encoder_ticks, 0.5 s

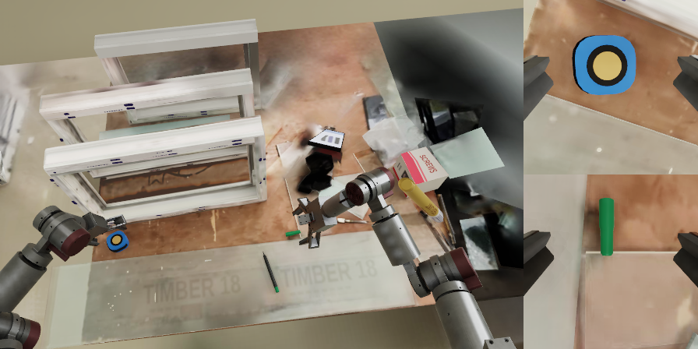R joints 159 -72 -112 -47 49 94 -72, 526 -175 41, 15 34 -93, 98 9 18, 82. L joints 25 58 -39 -71 -56 90 -67, 559 403 76, 26 -4 -97, 38 -91 14, 81. Camera 68 -41 1226, 49 -3 -87, -11 -99 -2
3857,1225,768,1512,2607,3122,1227,82,2331,2705,1601,1238,1414,3069,1285,81

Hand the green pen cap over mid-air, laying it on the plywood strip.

3859,1223,770,1530,2612,3116,1212,31,2331,2705,1601,1238,1414,3069,1285,82
